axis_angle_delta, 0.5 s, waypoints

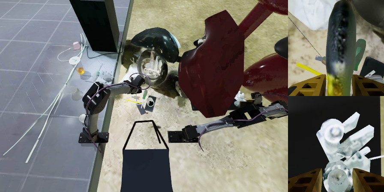R 221 -764 97, 75 18 -63, 22 -98 -3, 31. L 375 27 32, 49 -5 -87, 8 -99 11, 26. Camera -136 -27 896, 46 -1 -89, -2 -100 1

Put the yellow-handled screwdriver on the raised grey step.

right position: 0.0 0.0 0.0; rotation: 0.22 -0.97 -0.05 0.2; gripper: 4.3
left position: 0.0 0.0 0.0; gripper: 0.0
